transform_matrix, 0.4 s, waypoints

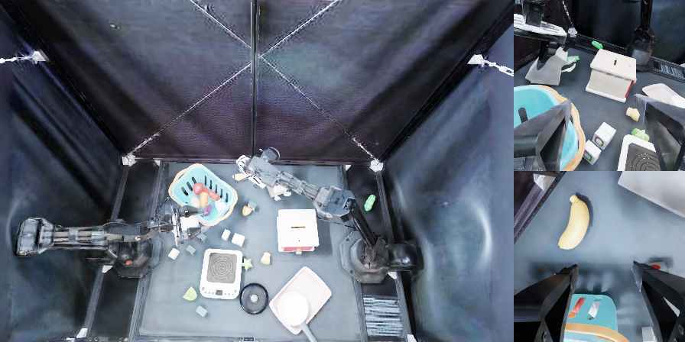R 297 12 121, 22 6 -97, -67 -72 -20, 53. L 79 171 229, 28 -95 -14, -92 -30 25, 62. Camera -215 -3 1243, 44 -1 -90, 2 -100 2
right matrix: 0.710 -0.670 0.218 0.297 -0.695 -0.716 0.062 0.012 0.114 -0.196 -0.974 0.121; gripper: 0.053
left matrix: 0.275 -0.920 0.278 0.079 -0.056 -0.304 -0.951 0.171 0.960 0.245 -0.135 0.229; gripper: 0.062

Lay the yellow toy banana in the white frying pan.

right matrix: 0.388 -0.907 0.161 0.335 -0.922 -0.382 0.071 0.028 -0.003 -0.176 -0.984 0.103
left matrix: 0.275 -0.921 0.278 0.079 -0.058 -0.304 -0.951 0.171 0.960 0.245 -0.137 0.228
